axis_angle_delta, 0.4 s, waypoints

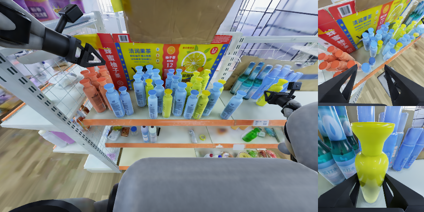R 582 -647 86, 98 -12 -17, -12 -99 -1, 47. L 440 288 344, 63 -44 -64, -57 -82 0, 69. Base. Camera 66 60 494, 69 0 -72, 1 -100 0

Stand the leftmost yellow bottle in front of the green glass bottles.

right position: 0.1 -0.2 0.0; rotation: -0.35 -0.89 -0.30 0.5; gripper: 0.4
left rotation: 0.27 0.04 -0.96 0.1; gripper: 7.0
base: 0.0 0.0 0.0
